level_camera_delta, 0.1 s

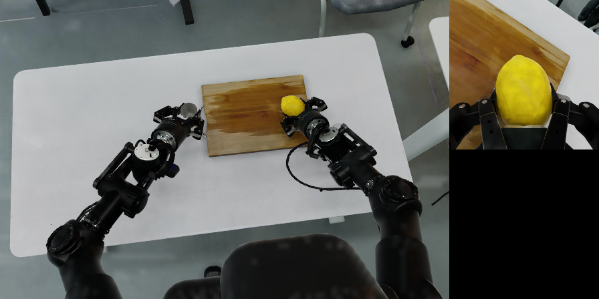R 213 1158 480, -23 71 66, 79 -26 56, 63. L -95 1050 429, 33 58 74, -91 0 41, 47. Camera 1206, 0 96 29, 100 0 0

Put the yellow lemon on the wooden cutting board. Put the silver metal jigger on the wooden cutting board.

R499503499500500500525 L538497508501507500489
